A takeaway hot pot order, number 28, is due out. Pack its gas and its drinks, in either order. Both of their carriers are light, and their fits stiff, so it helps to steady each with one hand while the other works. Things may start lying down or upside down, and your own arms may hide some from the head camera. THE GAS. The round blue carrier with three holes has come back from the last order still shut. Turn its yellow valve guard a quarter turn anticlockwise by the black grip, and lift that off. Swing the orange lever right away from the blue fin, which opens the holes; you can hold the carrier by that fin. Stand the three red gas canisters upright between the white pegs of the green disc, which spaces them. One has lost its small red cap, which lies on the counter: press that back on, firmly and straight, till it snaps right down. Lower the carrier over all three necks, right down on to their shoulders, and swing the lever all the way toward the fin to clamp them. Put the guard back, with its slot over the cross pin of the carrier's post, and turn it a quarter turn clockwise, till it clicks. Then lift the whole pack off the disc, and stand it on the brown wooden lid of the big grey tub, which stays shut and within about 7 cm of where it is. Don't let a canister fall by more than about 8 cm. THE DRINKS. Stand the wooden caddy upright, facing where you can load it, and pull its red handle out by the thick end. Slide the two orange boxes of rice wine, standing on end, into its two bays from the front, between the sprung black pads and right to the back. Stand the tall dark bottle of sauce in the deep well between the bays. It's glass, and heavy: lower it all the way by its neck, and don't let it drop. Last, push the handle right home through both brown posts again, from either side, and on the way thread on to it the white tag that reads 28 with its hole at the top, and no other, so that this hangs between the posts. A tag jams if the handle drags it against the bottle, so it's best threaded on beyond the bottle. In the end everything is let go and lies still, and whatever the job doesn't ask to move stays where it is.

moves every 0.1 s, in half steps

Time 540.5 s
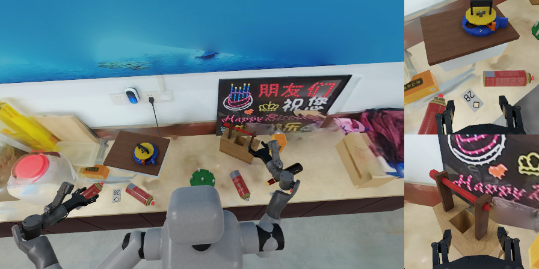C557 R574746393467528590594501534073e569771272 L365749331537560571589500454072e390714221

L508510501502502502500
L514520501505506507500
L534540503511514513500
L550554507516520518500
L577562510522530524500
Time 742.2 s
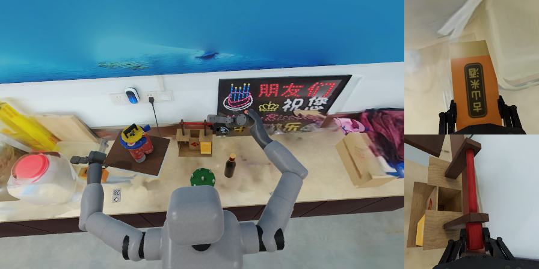C557 R511746430431561539504450586025e596704334 L334799376453588507513500599062e384730297

L494500457
L493502467
L494502475
L497502486e489486487
L497502492e493488493
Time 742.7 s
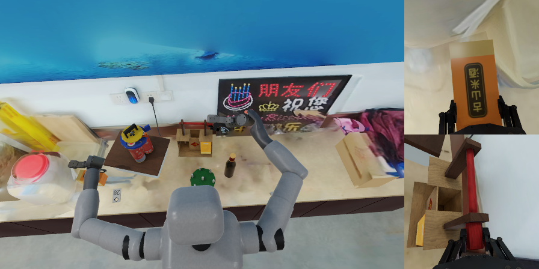C557 R511746430431561539504450586025e596704334 L333799370453588507513499599062e381728289

L497502494
L499502494
L499502494
L499500494
L498500496
L498502496
L498502496
L498500496
L498500496
L498502496
L498502496
L498500498500500500514
L498500498500500500511
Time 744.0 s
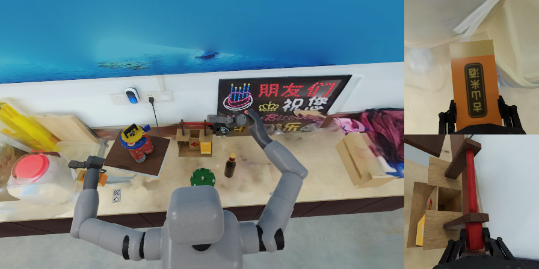C557 R511746430431561539504450586025e596704334 L333799370453588507513499599066e380728289

L498500498500500500509
hold
hold
hold
L492500501500500504500
L484500502499500506500
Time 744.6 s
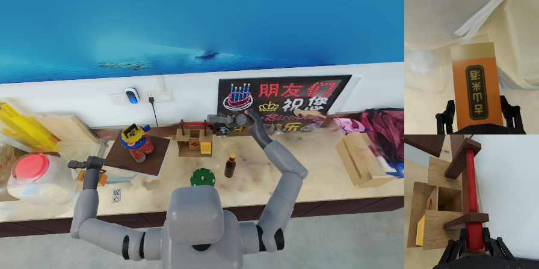C557 R511746430431561539504450586025e596704334 L332799370452587507514500599071e380728289

L474502503501500510500
L467502505501500512500
L467502505501498512500
L467502505501498510500
L476500504501500508500
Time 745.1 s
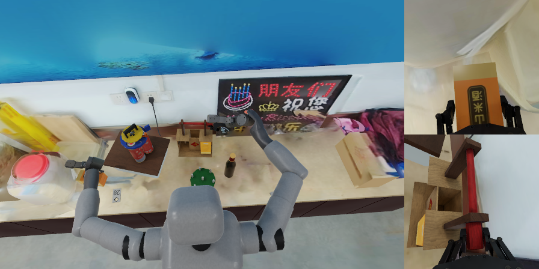C557 R511746430431561539504450586025e596704334 L323799371443582508513500599072e381728291

L484500502501500506500
L492502503
hold
hold
hold
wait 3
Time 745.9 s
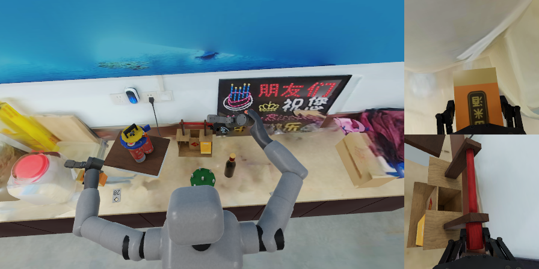C557 R511746430431561539504450586025e596704334 L322799371442581508513500599072e381729291

L500500500500500500460
L500500500500500500460
L500500498498500500460
L500500498498500500460
L500500498500500500460
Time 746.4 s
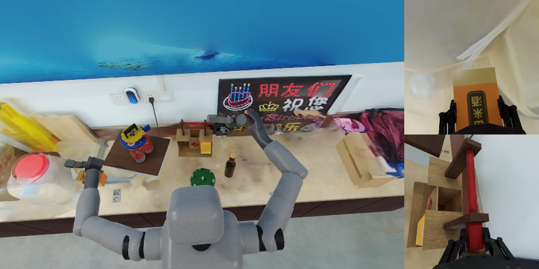C557 R511746430431561539504450586025e596704334 L322799371442581508513500599062e382729292

L500500498500500500460
hold
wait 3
L500488498
L500474498
L495446512501506508490
